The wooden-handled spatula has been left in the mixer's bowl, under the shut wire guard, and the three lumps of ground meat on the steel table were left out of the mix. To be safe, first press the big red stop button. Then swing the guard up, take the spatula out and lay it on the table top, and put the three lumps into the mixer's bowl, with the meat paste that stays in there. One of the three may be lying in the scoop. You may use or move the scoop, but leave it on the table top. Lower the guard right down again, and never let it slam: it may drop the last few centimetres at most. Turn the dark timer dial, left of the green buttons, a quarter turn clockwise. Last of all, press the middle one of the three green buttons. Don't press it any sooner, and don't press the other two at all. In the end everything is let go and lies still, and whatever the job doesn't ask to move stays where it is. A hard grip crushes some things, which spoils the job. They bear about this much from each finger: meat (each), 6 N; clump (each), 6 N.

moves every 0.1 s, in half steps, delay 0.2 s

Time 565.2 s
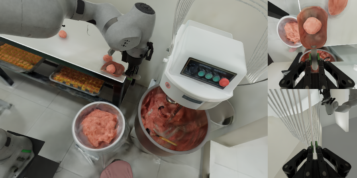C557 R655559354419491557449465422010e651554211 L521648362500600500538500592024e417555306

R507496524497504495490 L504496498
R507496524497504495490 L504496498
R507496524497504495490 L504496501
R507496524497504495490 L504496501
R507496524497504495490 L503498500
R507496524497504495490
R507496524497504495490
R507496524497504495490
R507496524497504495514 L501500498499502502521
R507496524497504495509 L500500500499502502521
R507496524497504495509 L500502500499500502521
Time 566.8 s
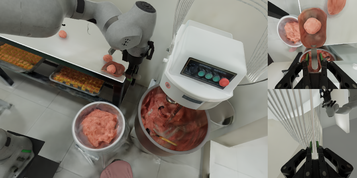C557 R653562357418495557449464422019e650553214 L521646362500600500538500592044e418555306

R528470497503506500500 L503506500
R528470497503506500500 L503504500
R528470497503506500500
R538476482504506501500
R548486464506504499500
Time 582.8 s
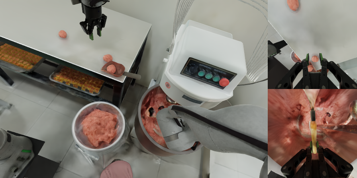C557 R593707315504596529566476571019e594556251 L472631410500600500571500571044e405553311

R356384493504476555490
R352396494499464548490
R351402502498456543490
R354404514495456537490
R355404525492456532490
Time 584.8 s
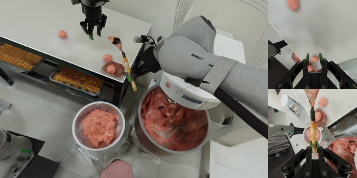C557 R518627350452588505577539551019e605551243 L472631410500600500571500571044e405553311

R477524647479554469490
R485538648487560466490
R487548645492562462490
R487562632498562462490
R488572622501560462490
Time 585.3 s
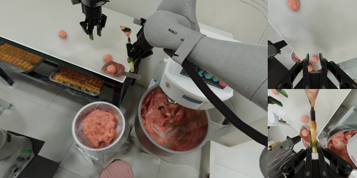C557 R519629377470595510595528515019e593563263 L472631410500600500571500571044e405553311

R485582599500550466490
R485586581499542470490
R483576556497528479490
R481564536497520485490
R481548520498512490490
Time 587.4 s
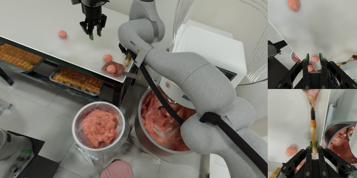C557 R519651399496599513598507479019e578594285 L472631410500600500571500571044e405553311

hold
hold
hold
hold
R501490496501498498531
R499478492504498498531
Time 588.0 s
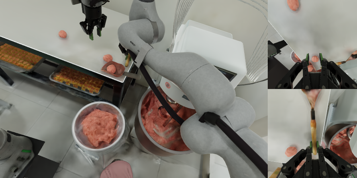C557 R519651399495599512598507479019e578595284 L472631410500600500571500571044e405553311

R500458482505488497531
R500436472509480495522
R506416455512458495509
R513404441514442493500
R521410427512430495500
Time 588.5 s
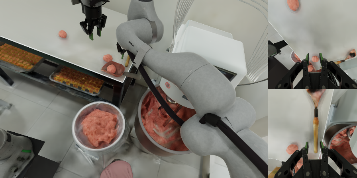C557 R516648397495599514599507487050e578590282 L472631410500600500571500571044e405553311

R526420415511422493500
R525438409508418494500
R525452407508416494500
R525462407508416494500
R525468409508416494500
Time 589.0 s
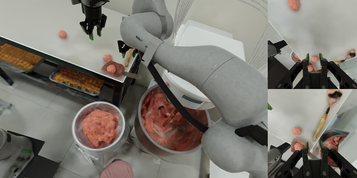C557 R517635386489598514594505532050e583574271 L472631410500600500571500571044e405553311

R527472411508416494500
R530474413509416495500
R530476416508418496500
R532480417510420498500
R527482429510436498500
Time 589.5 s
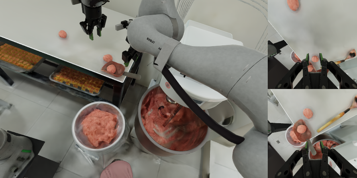C557 R519633371485599508566504575050e589564263 L472631410500600500571500571044e405553311

R523484441508448499500
R519484458508466499500
R513484475508480499500
R510484485510488500500
R509484489510490500500
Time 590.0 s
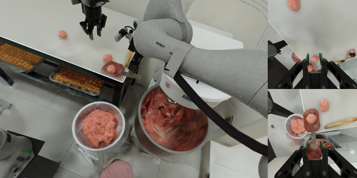C557 R521633363484599503543504590050e593559258 L472631410500600500571500571044e405553311

R509484492510492500500
R510482490507492501500
R512484489506494499500
R512488492504496498500
R508494496
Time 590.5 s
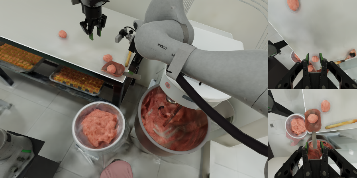C557 R522631362483598505540502592050e595558256 L472631410500600500571500571044e405553311

hold
R499506504
R498506506
R498504506
R496502507
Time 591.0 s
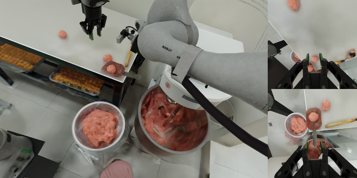C557 R523630361484598506539500592050e596556254 L472631410500600500571500571044e405553311

R496502507
R496502507
R495502506
R495500506
R496498505
R496496505
R496496505
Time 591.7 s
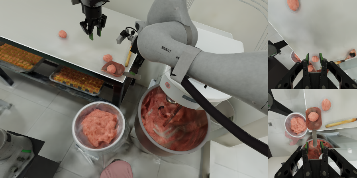C557 R523631361484599506539500592050e596556254 L472631410500600500571500571044e405553311

hold
hold
hold
R503500497
R503500497
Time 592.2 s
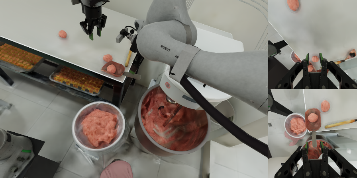C557 R522630362484598507539500592050e595557255 L472631410500600500571500571044e405553311

R501500496
R500520497
R497540500
R495560503
R492574506
R491574505
R490570502
R491556498
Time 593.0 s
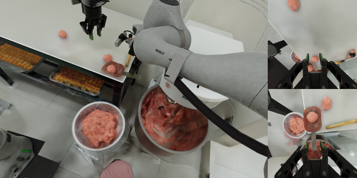C557 R522639363485599505540501592050e594559258 L472631410500600500571500571044e405553311

R491544495
R492526494
R494514492
R496506492
R498504490
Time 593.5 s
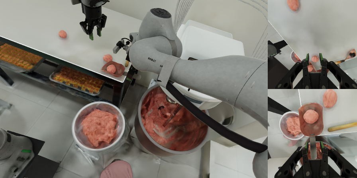C557 R521647364486599505540501592050e592561260 L472631410500600500571500571044e405553311

R498504490
R499502489
R502500488
R502494488
R502492491
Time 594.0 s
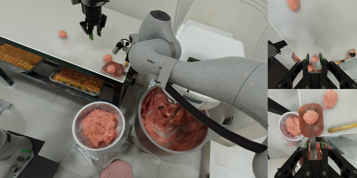C557 R520649364485599507540500592050e592560260 L472631410500600500571500571044e405553311

R499494494
R498496496
R497502500
R497504503
R499504504
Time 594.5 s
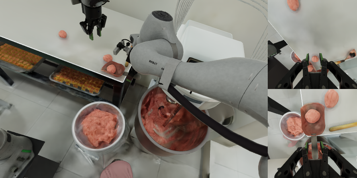C557 R521647363484599506539500592050e593559258 L472631410500600500571500571044e405553311

R499502504
R499502504
R499502504
R499502504
R499502504
R499502504
R497502503
R497502503
R497502503500500500460
R497500503500500500460
R497500503500500500460
R497498503500500500467
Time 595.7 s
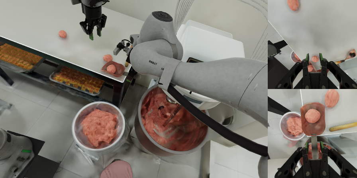C557 R521648363484599506539500592033e593559258 L472631410500600500571500571044e405553311

R497498503500500500476
R497498503500500500476
R497498503500500500476
hold
hold
hold
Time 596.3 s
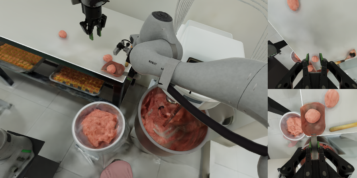C557 R520648363484598506539500592024e593559258 L472631410500600500571500571044e405553311

hold
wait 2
R507482495502502504490
R512466492504502508490
R532464474507508511490
R552464455509512515490
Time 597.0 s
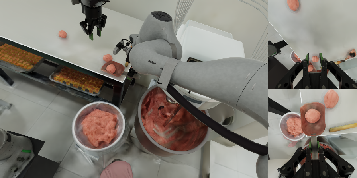C557 R520647364483598507540501592024e594559257 L472631410500600500571500571044e405553311

R581484424512522517490
R602502398512528517490
R616514378513534519490
R622520365512538520490
R620522363512538520490
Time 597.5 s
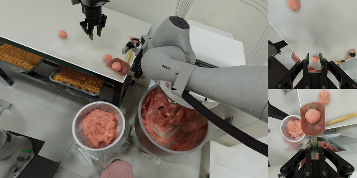C557 R530645358475596515550499586024e602553247 L472631410500600500571500571044e405553311

R616524368513536519490
R600538385511528515490
R583550402510522513490
R561554426508514509490
R543552447506508505490
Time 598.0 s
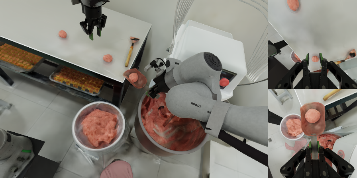C557 R547652340469592526566501575024e615547229 L472631410500600500571500571044e405553311

R526532465506502502490
R515512476
R507498482506500502490
R503492484505498504490
R503492484
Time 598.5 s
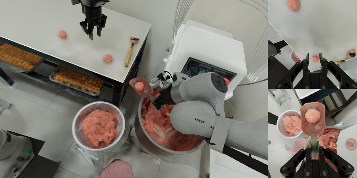C557 R552659335469591528569501572024e617546226 L472631410500600500571500571044e405553311

R503494484
R506494484
R504492485
R505492488
R502494494
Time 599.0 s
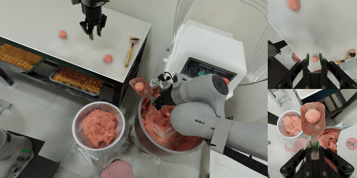C557 R552659334468590529568501573024e618546225 L472631410500600500571500571044e405553311

hold
hold
R499504504
R499504504
R499504504
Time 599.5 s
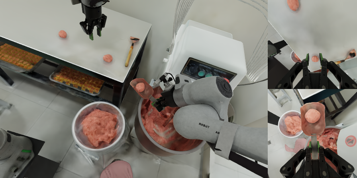C557 R553658333467590529568501573024e619546223 L472631410500600500571500571044e405553311

R497504503
R497504503
R497504503
R497504503
R499504504
R508516496495500493490
R519528487493498489490
R536556475485500477490 L517498486
R552578465480500465490 L533496470
R568596458479508459490 L560492443500502500500
R579606454482514456490 L580490421500504500500
R589606449489522460490 L587490413
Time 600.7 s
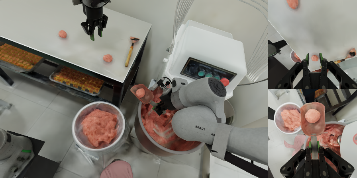C557 R558668328478595521567499574024e617546226 L476630407500600500571500571044e405553310

R595602444494526464490 L584492414499504502500
R598598444501524470490 L558510436
R597594448506520477490 L536528457
R585604456504502483490 L511542480
R573614464499486489490 L501550496
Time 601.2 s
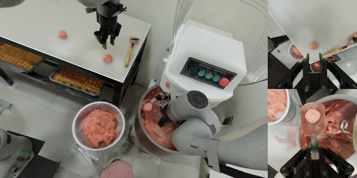C557 R573688319503598518575486565024e613547233 L491630392500600500572500569044e408552307

R557626477492472494490 L496536502
R546636488487466497490 L496522505
R539646496484474500490 L498510506
R534648502482482500490 L499504507
R535650508482500500490 L499502507
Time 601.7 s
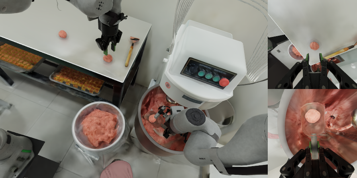C557 R584709313505599515563485576024e610553249 L491636391500600499572500569044e408552306

R536648506481512498490 L499502507
R546636501482522488490 L499502507
R555624496482528478490 L501502506
R558588493482520465490 L501502506
R560556493483512455490 L502502504
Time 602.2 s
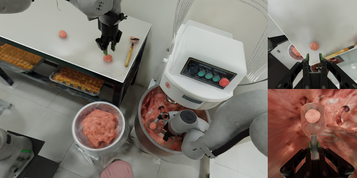C557 R593734313509600502568493573024e604566273 L491636391500600500572500569044e408552307

R556518495484498450490 L503502503
R554494498485490449490 L504502501
R552476496484484450490 L504500501
R553470495481480451490e471502491 L504498501
R556468495478476454490 L503498503
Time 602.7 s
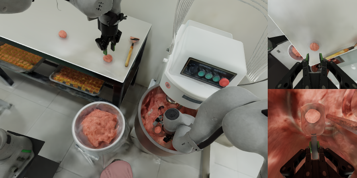C557 R604741312537592491563482576024e597574279 L491637392499600500572501569044e408552307

R557466497477472455490 L503496503
R555468499476470457490
R556466502475468458490
R556466505472466459490
R558464509472464459490
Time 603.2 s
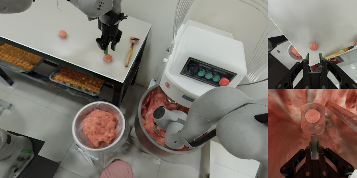C557 R613735310562577486545480587024e591575277 L492636392500600500572500569044e408552307

R558464511469464462490
R555464515470466465490
R550470515473472470490
R541474516479476475490
R531482515487484481490
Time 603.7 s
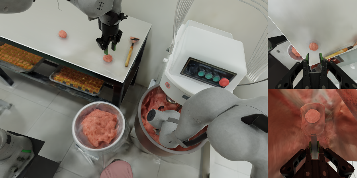C557 R621729310578560486524492597024e587578278 L492636392500600500572500569044e408553307

R523486513493488486490
R518486512498490490490
R517486511499492492490
R515486510500492490490
R515486510500492490490
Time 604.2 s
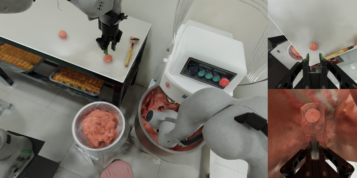C557 R623728311581556486520497598024e586580279 L492636392500600500572500569044e408553307

R512490507501494493490
R505496504
hold
hold
hold
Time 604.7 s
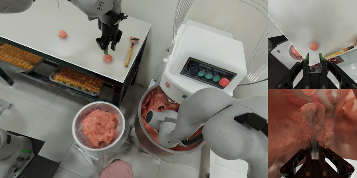C557 R625726312584553489515497599024e586580279 L492636392499600500572501569044e408553307

hold
hold
hold
hold
hold
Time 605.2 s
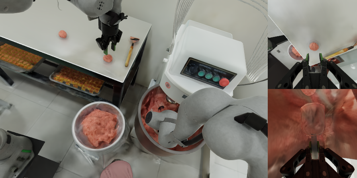C557 R625727312584553489516496599024e585580279 L492636392499600500572501569044e408553307

hold
R485482493507512504490 L498500499500502500478
R470462486515522507490 L498500499500502500478
R446434474524538512490 L498500499500502500480
R427406463530552517490 L498500499500502500495
R411382458533556522490
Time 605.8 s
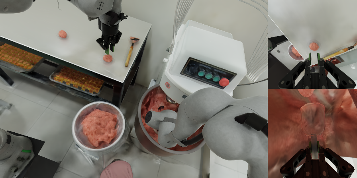C557 R622725312583554487523489597024e587577277 L492636392499600500572501569022e408553307

R403370454535558526490
R399362456531544528490
R398362457527532530490
R396362469520516532490
R396366479516506534490
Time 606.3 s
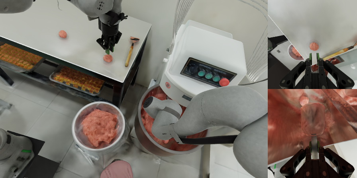C557 R604705309570567477552475582024e593563264 L492636392499600500572501569022e408553307

R397368493514500537490 L479506519
R397370503509496539490 L463510539
R400372514508498543490 L439522561
R400370527507500548490 L425532578
R400372540510502554490 L441556565
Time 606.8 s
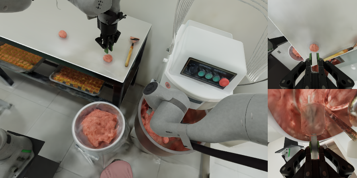C557 R585681312555582484558476578024e602552246 L488636396499600500573501568022e408553308

R399372547513502560490 L463574548
R410392550518504566490 L491580524
R418412549524502572490 L506578508
R432446545531500572490 L520556491
R442474535535500570490 L531538479
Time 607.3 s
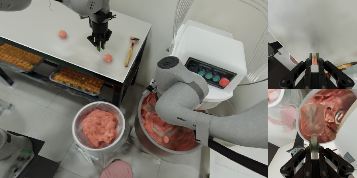C557 R568660322525597493565489575024e610548234 L479647404498600498573502568022e407554312

R450500526539498569490 L543520463
R453514523542498566490 L554510454
R450522529544498562490 L567506434505498497500
R445522535545498558490 L579504420505496497500
R445516535539500547490 L585504407505492497500
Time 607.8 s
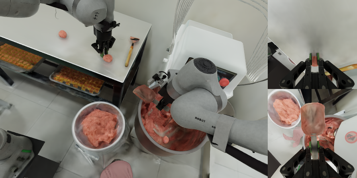C557 R557661331484597516568499574024e616546227 L486651397499600498575502566022e409555312

R450510539530500533490 L584502401504488498500
R460504539520500519490 L567502415506484499500
R467498540514502511490 L549500434506482499500
R479492535509502508490 L525500463504484498500
R487486531508502506490 L508500484505488497500
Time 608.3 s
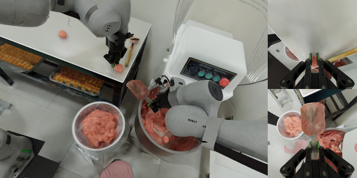C557 R548665335465588531567501574024e615547230 L502652381499600498572502569022e412554309

R494484526506502505490 L498502496505490497500
R498484522507502504490 L496502499505492497500
R498484519506502505490 L496500499504492498500
R498484519506502505490 L496500499504494498500
R497486516505502504490 L494500498504496498500
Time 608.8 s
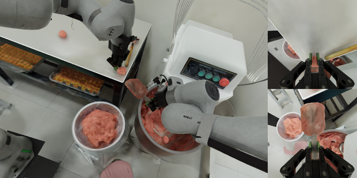C557 R547665337464588532567501574024e614547232 L504652379499600498570502572022e413554308

R497492510 L496500499
R497496503 L497500497
hold
hold
hold
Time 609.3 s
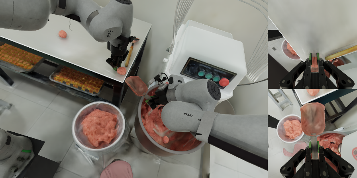C557 R546663339463586534568500574024e614547232 L503652379500600500568500573022e412554307

hold
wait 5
L517502488
L532502474
L547502461
L558504452498498499500
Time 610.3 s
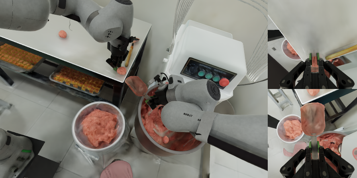C557 R546663339463586534568500574024e614547232 L504652377500600501568500573022e412553306

L561504451
L561506457
L559508463
L557510469
L554510472
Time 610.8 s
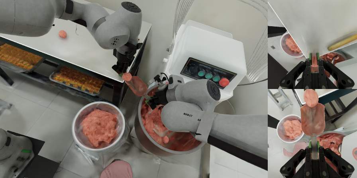C557 R546663339463586534568500574024e614547232 L512652368500600501568499573022e414554305

L550508474
L540506483
L528504494
L519502502
L515502504
